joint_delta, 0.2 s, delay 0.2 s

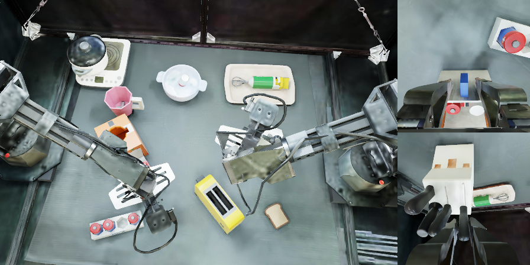R joints 17 12 10 -32 101 135, 20 -157 164, 65 -33 -68, 42 91 -5, 11. L joints -20 16 15 5 66 33, -101 117 62, 12 8 -99, -55 83 -1, 30. Camera -305 -25 877, 41 1 -91, 7 -100 2

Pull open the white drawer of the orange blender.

R495498515498483504489 L500500500500500500501
